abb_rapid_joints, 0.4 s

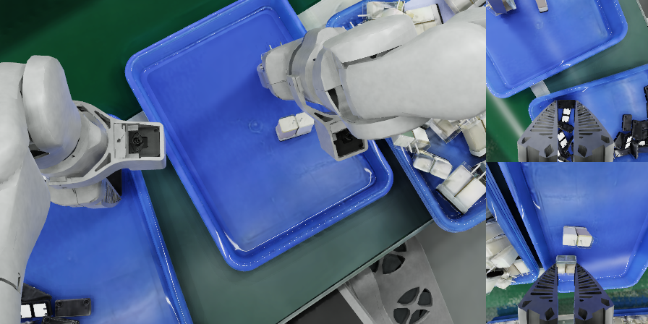R joints 21 -26 -136 -94 -18 -1 46, 624 -137 36, 42 -8 -90, 20 98 1, 42. L joints -11 12 136 -48 -35 -4 -62, 617 139 29, 1 0 -100, -87 49 -1, 41. Camera 416 63 767, 17 -11 -98, -54 -84 0
T_ROB_R: MoveAbsJ [20.6,-26.1,-136.1,-93.9,-18.4,-1.0,46.0], vmax, fine, tool0;
T_ROB_R: g_MoveTo 42.0;
T_ROB_L: MoveAbsJ [-11.4,11.6,135.8,-48.1,-34.7,-4.3,-62.1], vmax, fine, tool0;
T_ROB_L: g_MoveTo 40.9;

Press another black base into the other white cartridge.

T_ROB_R: MoveAbsJ [26.6,-34.0,-134.1,-100.3,-14.6,0.2,44.8], vmax, fine, tool0;
T_ROB_R: g_MoveTo 0.0;
T_ROB_L: MoveAbsJ [-24.6,22.5,137.0,-73.8,-37.4,6.7,-51.4], vmax, fine, tool0;
T_ROB_L: g_MoveTo 0.0;
